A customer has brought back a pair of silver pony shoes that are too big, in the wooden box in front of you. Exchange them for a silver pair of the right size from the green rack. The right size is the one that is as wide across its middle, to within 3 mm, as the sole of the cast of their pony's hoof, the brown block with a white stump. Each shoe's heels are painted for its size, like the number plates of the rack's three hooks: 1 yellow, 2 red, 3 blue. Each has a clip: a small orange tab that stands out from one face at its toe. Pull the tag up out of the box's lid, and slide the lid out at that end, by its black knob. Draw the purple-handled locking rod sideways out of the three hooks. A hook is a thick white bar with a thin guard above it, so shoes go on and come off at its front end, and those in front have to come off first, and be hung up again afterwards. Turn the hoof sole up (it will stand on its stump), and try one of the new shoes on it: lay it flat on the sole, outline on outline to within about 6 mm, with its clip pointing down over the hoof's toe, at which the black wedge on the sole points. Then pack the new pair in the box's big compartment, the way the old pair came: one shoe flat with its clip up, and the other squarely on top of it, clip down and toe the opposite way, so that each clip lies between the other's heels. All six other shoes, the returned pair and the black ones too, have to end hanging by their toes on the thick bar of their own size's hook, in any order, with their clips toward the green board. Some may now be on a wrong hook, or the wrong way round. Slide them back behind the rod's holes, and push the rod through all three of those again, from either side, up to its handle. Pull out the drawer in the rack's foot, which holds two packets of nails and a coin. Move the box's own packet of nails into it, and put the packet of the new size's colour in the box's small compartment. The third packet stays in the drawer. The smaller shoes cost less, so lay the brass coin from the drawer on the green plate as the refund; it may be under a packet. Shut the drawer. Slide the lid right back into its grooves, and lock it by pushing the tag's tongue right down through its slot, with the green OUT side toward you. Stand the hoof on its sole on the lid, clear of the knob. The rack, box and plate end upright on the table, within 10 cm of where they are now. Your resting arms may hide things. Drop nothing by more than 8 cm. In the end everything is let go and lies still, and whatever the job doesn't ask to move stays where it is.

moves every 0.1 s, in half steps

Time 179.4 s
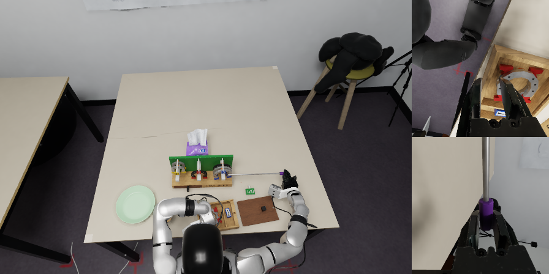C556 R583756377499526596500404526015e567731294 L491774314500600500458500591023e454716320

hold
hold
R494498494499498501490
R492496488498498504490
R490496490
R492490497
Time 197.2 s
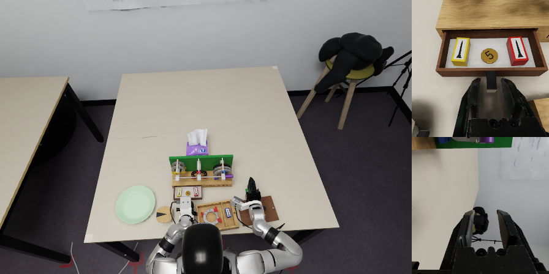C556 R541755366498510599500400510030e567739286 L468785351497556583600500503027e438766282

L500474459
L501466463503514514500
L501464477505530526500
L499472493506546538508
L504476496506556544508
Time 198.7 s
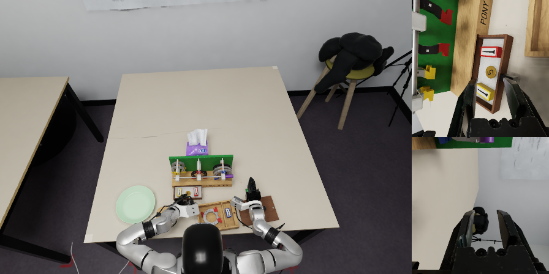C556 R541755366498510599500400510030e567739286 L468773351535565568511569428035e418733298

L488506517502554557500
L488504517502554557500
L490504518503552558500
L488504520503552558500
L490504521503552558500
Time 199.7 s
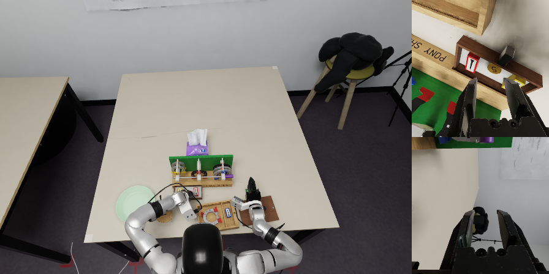C556 R541755366498510599500400510030e567739286 L469776355515589543409530470035e428721310

L487506521503546552500
L485504519503542550500
L488500520505530537500
L490496518505520526500
L491490517505508514500
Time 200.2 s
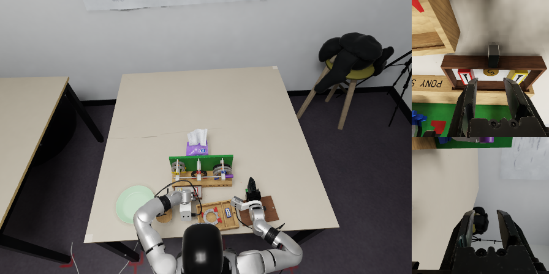C556 R541755366498510599500400510030e567739286 L468779356501592540400502498035e435719315

L494488517506500506500
L497486517506496500500e499506499
L498486516506496500500
L500484517506498497500
L498482518507496499500
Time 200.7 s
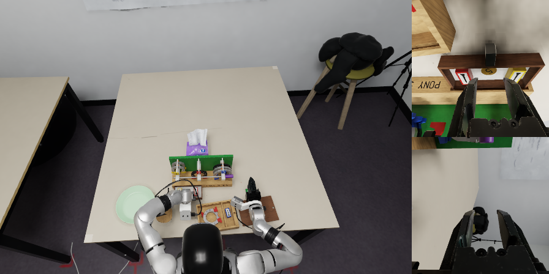C556 R541755366498510599500400510030e567739286 L467778357499592540400499499035e435720315

L500488511
L501492507
L501496504
hold
hold
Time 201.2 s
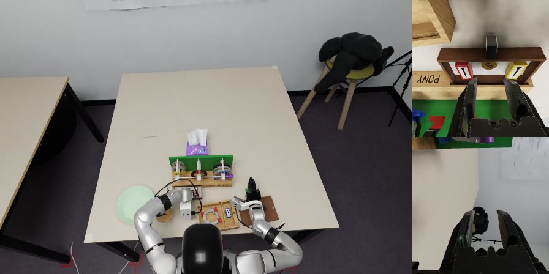C556 R541755366498510599500400510030e567739286 L467777358499591542400500498035e436720315

hold
hold
L500518506
L498534513
L497538514
L494536514
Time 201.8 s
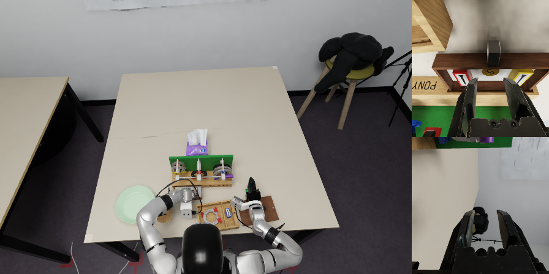C556 R541755366498510599500400510030e567739286 L467782360499591542400500497035e437722316

L496528510
L496524507
L496514504
L497508500
L499504499
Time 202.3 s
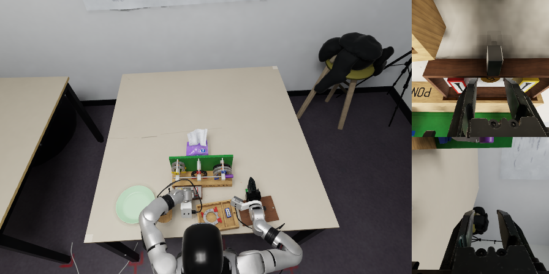C556 R541755366498510599500400510030e567739286 L467785362499591543400500497035e439724316

L499504499
L499504499
L499504496
L500502497500502500465
L500502497500500500465
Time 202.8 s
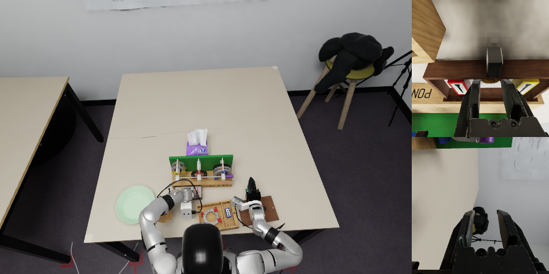C556 R541755366498510599500400510030e567739286 L467785361499591542400500498026e439724316

L497502500500500500475
L497500500499500499475
L499502499499500499475
hold
hold
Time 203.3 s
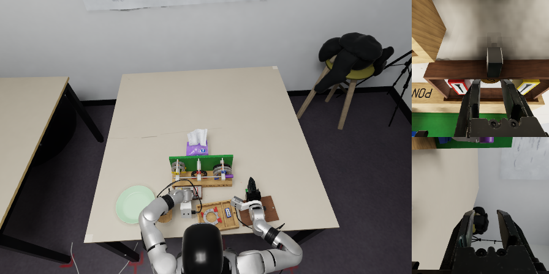C556 R541755366498510599500400510030e567739286 L467785361500591542400501498026e438724316

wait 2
L497476491
L498452483
L491440479500490500490
L488442478502482496490
L452458479500458494490
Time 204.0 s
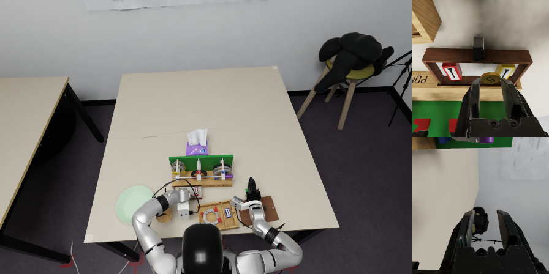C556 R541755366498510599500400510030e567739286 L461777358494591541401499488026e433720313

L423468480502440493490
L401482481502428493490
L394492479503424494490
L393496483503422494490
L394498488502422496490
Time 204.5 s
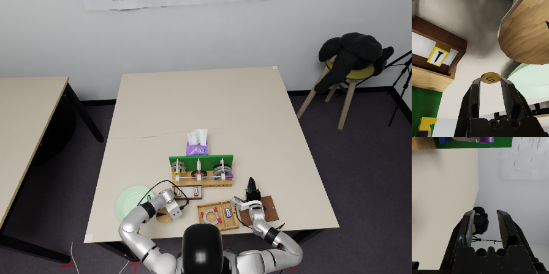C556 R541755366498510599500400510030e567739286 L437775353474591533422501437026e423719305

L397498491502422496490
L397498491501420499490
L400500491501418499490
L403502491501418499490
L413504489503424500490
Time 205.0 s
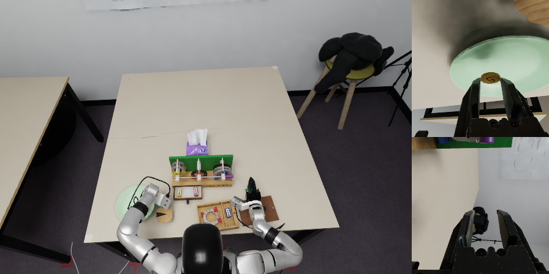C556 R541755366498510599500400510030e567739286 L415776350460591512472500404026e421721304

L422504488503430500490
L442502492503446500490
L460500496503460500490
L482498498503480500490
L493498501501492499490
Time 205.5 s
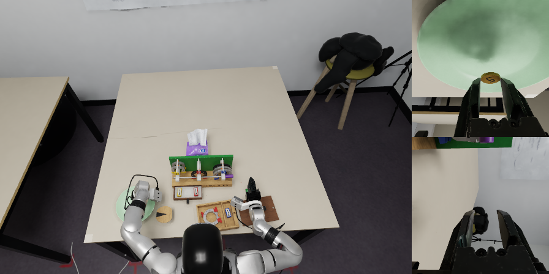C556 R541755366498510599500400510030e567739286 L405777348457590499504501400026e423723306

hold
hold
hold
hold
L503516500
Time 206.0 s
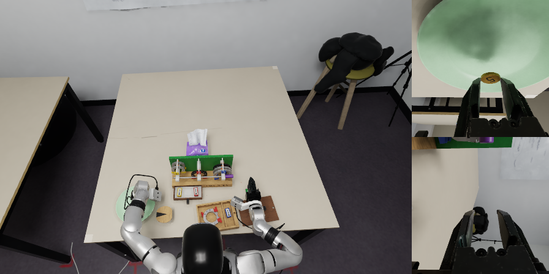C556 R541755366498510599500400510030e567739286 L404778348457590499504500400026e423724306

L504532499
L506538500
L504532502
L501524501
L499518501
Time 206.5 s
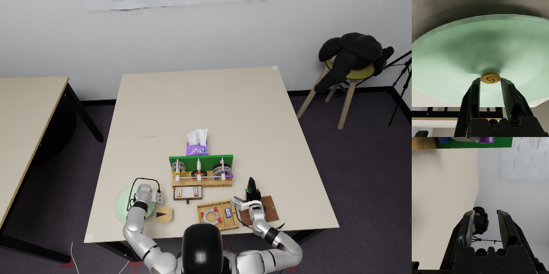C556 R541755366498510599500400510030e567739286 L406785347458591498504500400026e424727307

L498508504
L500502503
L499500501
hold
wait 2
R523500501 L499500501500500503514
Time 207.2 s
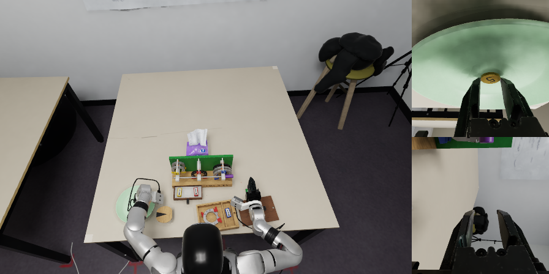C556 R541755366498510600500400510030e567739286 L406786348458591499504501400026e425728307

R545498504501498499500 L500500500500500503510
R556498504 L497482500500500503508
R549496505 L499466499
R531496504 L499452499
R514496503 L501452499
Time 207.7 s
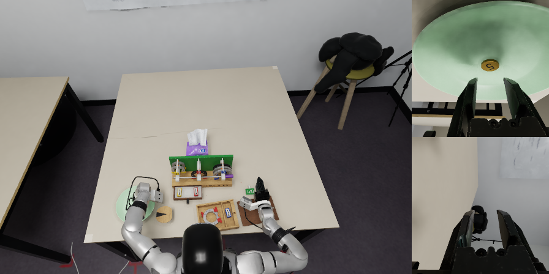C556 R550755366497509600499400509030e570735283 L406780348458591499505501400035e423725306

R504498502 L500468500
R504498502 L500486500
R506498500 L516490502497516500500
R504500502 L530486505499532499500
L555480508499554499515
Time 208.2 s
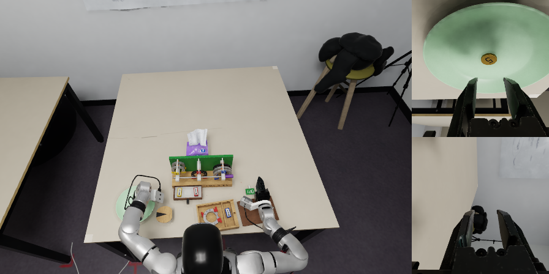C556 R551755366497509600499400509030e570735283 L409776348459591503493500400038e422721304

L573476510499570499515
L589478509497580497508
L596480508497584497500
L603486507497586497500
L606486504500586497500
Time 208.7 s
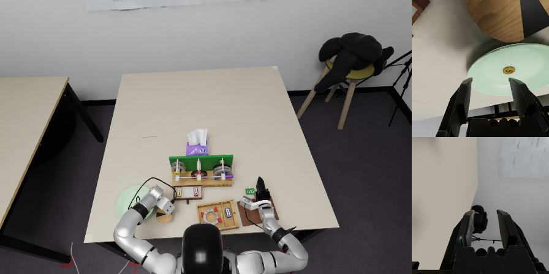C556 R551755366497509600499400509030e570735283 L428772349470593523439499421049e420717302

L610490503500584497500
L613492503502584496500
L617496501502584496500
L619498497503586497500
L619498494504584496500
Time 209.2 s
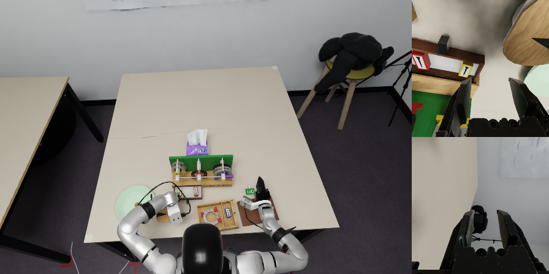C556 R551755366497509600499400509030e570735283 L452771348492593535404502473049e424716305

L616500491506584497500
L616500489506584497500
L618498487506584497500
L618498484504582499500
L613498486504580499500
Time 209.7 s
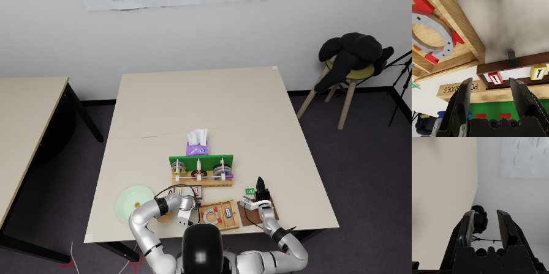C556 R551755366497509600499400509030e570735283 L478772345518593533407505536049e433716313

L611500483504580499500
L608500483506580500500e569514531
L609502481508580500500e576514527
L609502481508580500500
L598504481510574502500
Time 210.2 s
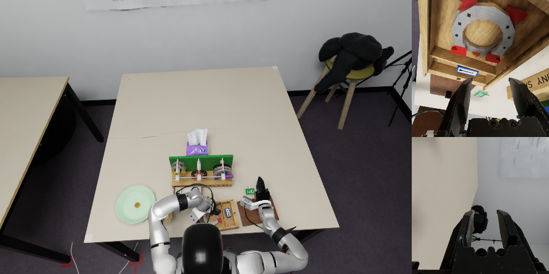C556 R551755366497509600500400509030e570735283 L504774339536592518447505585049e450718319

L589506484510568502500
L565504490507550502500
L543504495507534502500
L518500502504516502500
L510498502504508502500
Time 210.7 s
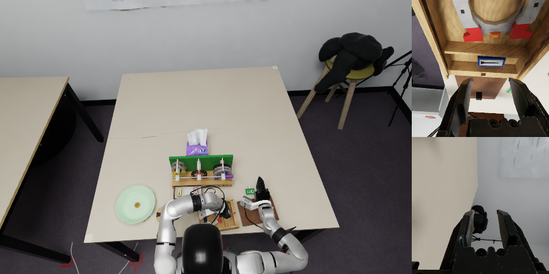C556 R551755366497509600500400509030e570735283 L515775336540591509475502597049e461718320

L504496504
L504498502
L504498502
L504498502
hold
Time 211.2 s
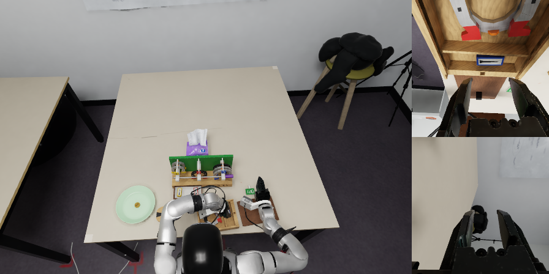C556 R551755366497509600500400509030e570735283 L515775337539591509476501597049e462718319

hold
hold
L501518501
L501536501500502497500
L501546501
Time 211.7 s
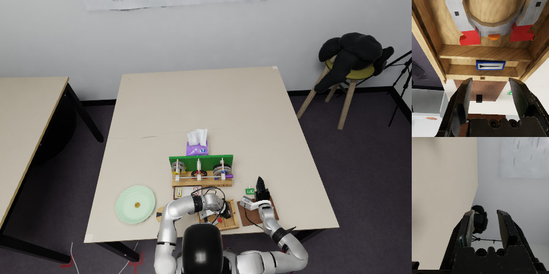C556 R551755366497509600500400509030e570735283 L516779337540591509476501597049e462720320

L500544503
L500534503
L500526503
L500516500
L500508500
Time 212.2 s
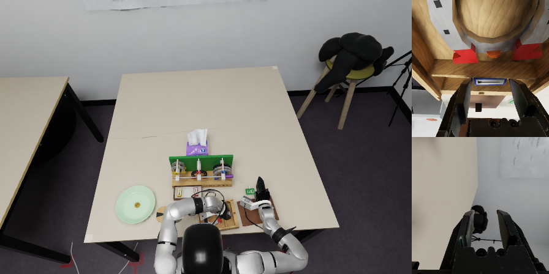C556 R551755366497509600500400509030e570735283 L516785337541591510477500597049e463724319

L499504499
L500504497
L500504497
L500504497
L499504499500502500460
L499502499500502500460
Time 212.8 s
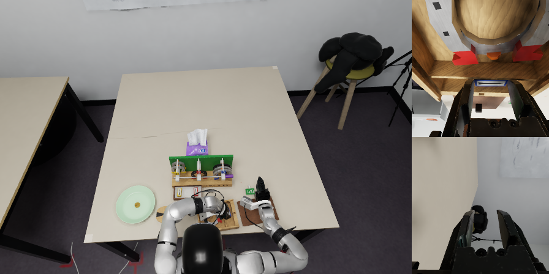C556 R551755366497509600500400509030e570735283 L516785337541591509477500597042e463724319

L499502499500500500460
L499502499500500500460
L499502499499500501460
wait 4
L499476499
L500452500
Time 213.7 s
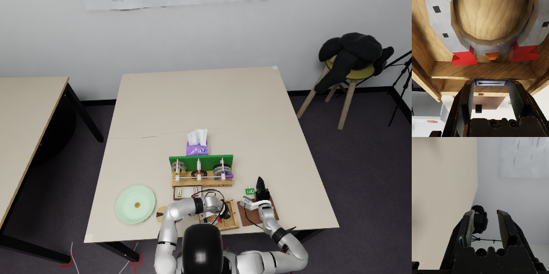C556 R551755366497509600500400509030e570735283 L515783337539592510477499597042e462723319

L504432499
L506426497
L480440508499482496490
L456454520499466493490
L424472534499448493490
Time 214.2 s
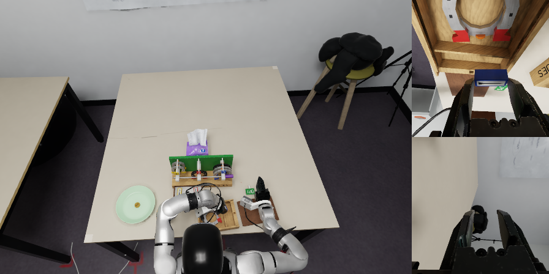C556 R551755366497509600500400509030e570735283 L508772341538591515464499593042e456716319

L409482538499440493490
L400492540497438494490
L401494542500438494490
L400498543503438494490
L399500544503436494490
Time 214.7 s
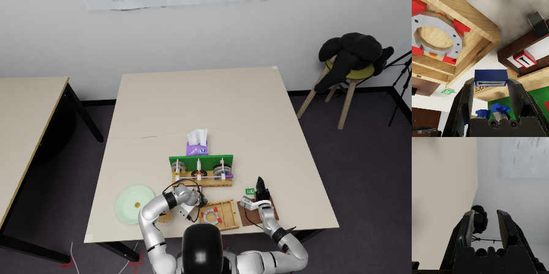C556 R551755366497509600500400509030e570735283 L483772350527591532424500564042e439718316

L406508549502438496490
L412512553501440499490
L434512547501454499490
L452508537503466497490
L477502522503482497490
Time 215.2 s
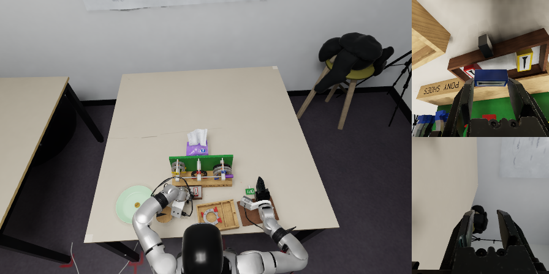C556 R551755366497509600500400509030e570735283 L468776358514591539406500535042e434720314

L490496512503490497490
L497492508
L500492506
L500492506
L501492504
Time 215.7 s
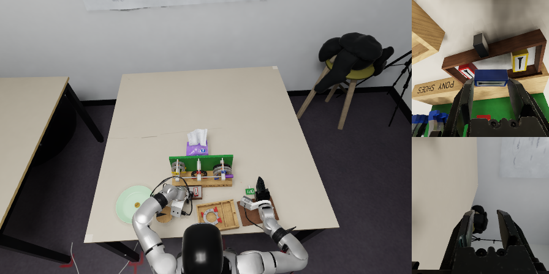C556 R551755366497509600500400509030e570735283 L467776359513591539405500532042e434721314

L501494504
L501494504
L503494503
L501496501
hold
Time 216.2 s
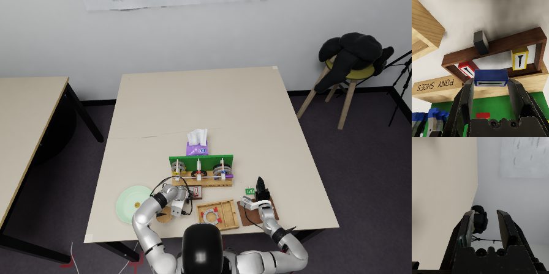C556 R551755366497509600500400509030e570735283 L467776360514590540405500532042e434721314

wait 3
L500516506
L498534513
L498542516
L494540514
L496530510
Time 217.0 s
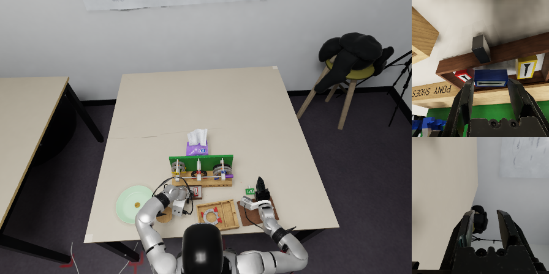C556 R551755366497509600500400509030e570735283 L468781362515590540405501532042e436723315

L496526507
L497518503
L497512500
L496508498
L497508497
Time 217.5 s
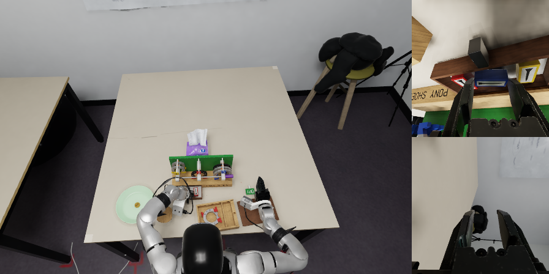C556 R551755366497509600500400509030e570735283 L468783363515590541405501531042e436725315

L497508497
L497506497
hold
hold
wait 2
R480506497496494490500 L500500500500502500514
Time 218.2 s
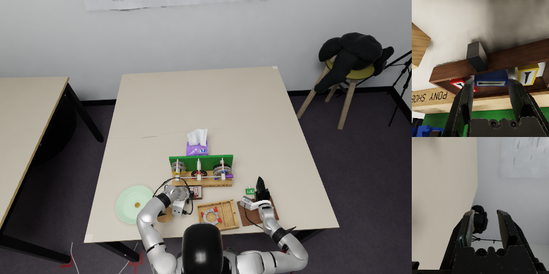C556 R551755366497510600499400509030e570735283 L467784362514590540405501532042e436725315

R460512496492486480500 L500500500500502500509
R427524493485472461496 L500478492500500500507
R410534489481464449500 L499454484
R397542485476460440500 L482444478500492497500
R396550481472460439500 L465448475500484494500
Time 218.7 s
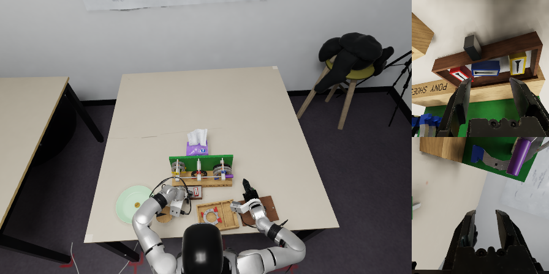C556 R533760366480525595466407517027e568734290 L463778360512590541404499528051e432722313

R394550482470462437500 L427470481499470496500
R391552482472462436500 L407484489499462496500
R391548485473462434500 L393496498500456497500
R396548486472464433500 L390500497500456497500
R400544488473466431500 L411502499501464499500
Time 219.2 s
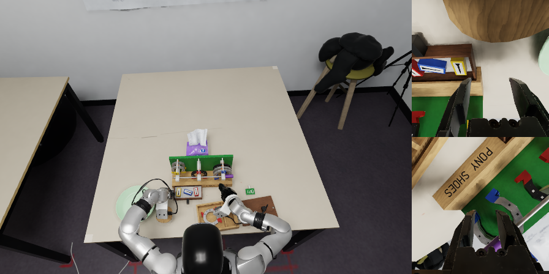C556 R507767363471555579424437516027e557734306 L441775358499590543400500499051e423719305

R401540486475468430500 L431502500500472500500
R406540488476468429500 L466502499499486499500
R411540491478470430500 L486500500500492497500
R425540491479474434500
R435538493480476439500
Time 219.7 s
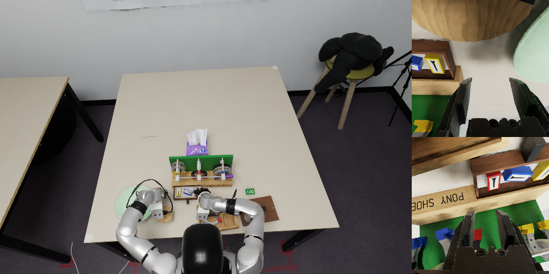C556 R482773361484576563402482498027e533731321 L435775358495590543401499490051e421719303

R460528499486484453500
R479520501491490467500
R498512504495498483500
R500504503497500491500
hold
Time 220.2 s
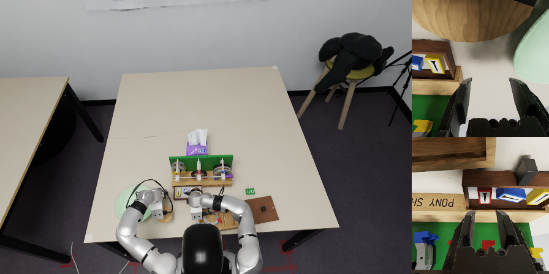C556 R478777361495582557400500492027e521729322 L435775358496590543401500489051e421719303

R497496500
R497494500
R499494501
R499496501
hold
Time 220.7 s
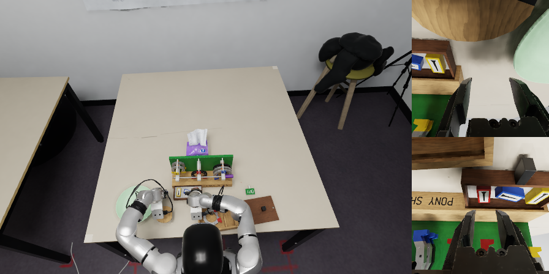C556 R478776360495582557400500492027e521728322 L435775358496590543401500489051e421719303

hold
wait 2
R500516506500498500500
R500534511500496500500
R503540514
R505538517
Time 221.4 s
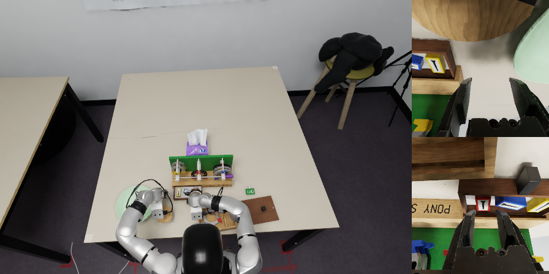C556 R477781362494582556400500490027e519730322 L435775358496590543401500489051e421719303

R505528514
R505524511
R506516506
R504510504
R503504503
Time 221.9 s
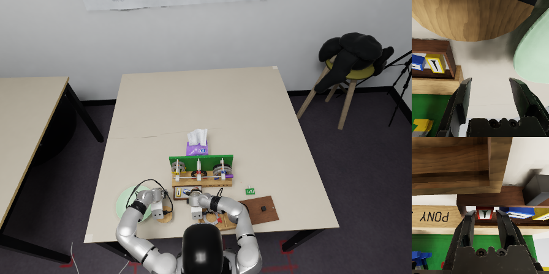C556 R478784363494582557400500491027e518732321 L435775358496590543401500489051e421719303

R504504502
R503504500
R501504501
R501502501501498499474
R501502501501500499474
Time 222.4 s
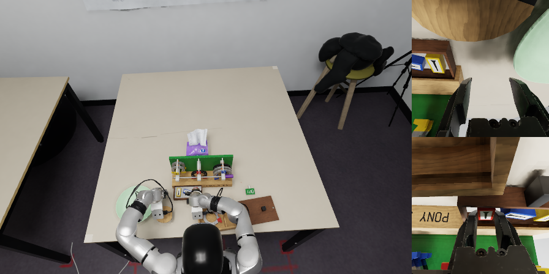C556 R478785364495582557401500490020e518732321 L435775358496590543401500489051e421719303

R501500499500500500481
R503500500500500500481
R500500500500500500481
hold
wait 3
R500478492
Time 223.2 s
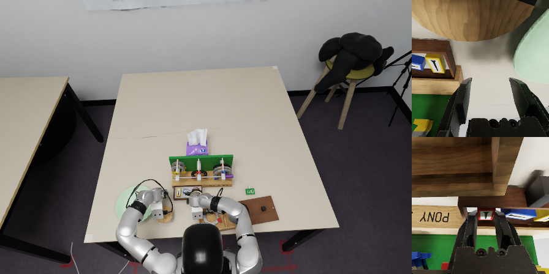C556 R478785364495582557401501490020e519731321 L435775358496590543401500489051e421719303

R500454483
R511438471497498503490
R522438462493496504490
R556452449486494505490
R576462438480490505490
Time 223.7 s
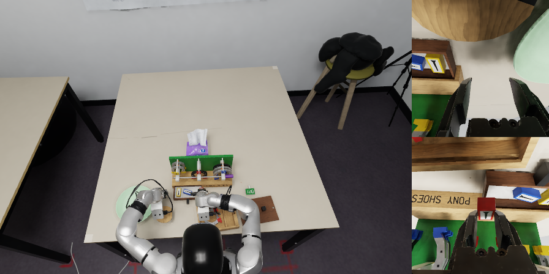C556 R488774358495584554401501490020e531726322 L435775358496590543401500489051e421719303

R592476429477490505490
R589482423477488505490
R591492424479492501490
R589500429479492498490
R566512448482494498490
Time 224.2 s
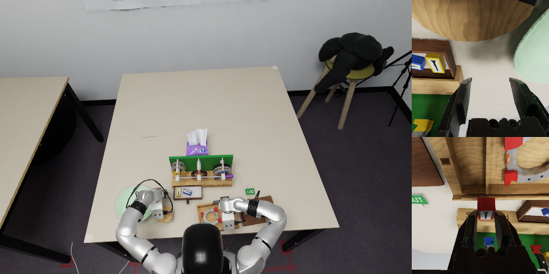C556 R512772344496591540401501487020e554722313 L435775358496590543401500489051e421719303

R547520466486496500490
R519514482492498500490
R510506493
hold
hold
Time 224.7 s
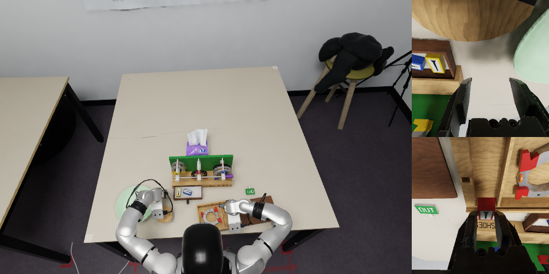C556 R516775341496593536401501486020e557722310 L435775358496590543401500489051e421719303

hold
R499518499501500501490
R497538497
R496544498504500502490
R497540503
R498530504
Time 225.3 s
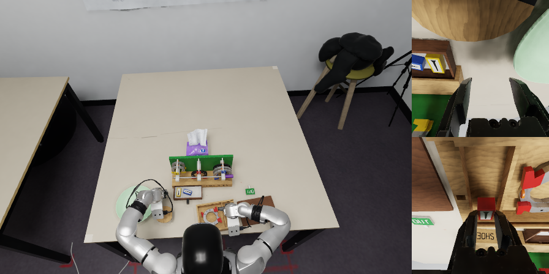C556 R516782340495593537401500486020e557726310 L435775358496590543401500489051e421719303

R500524503
R501512501
R501506501
hold
hold
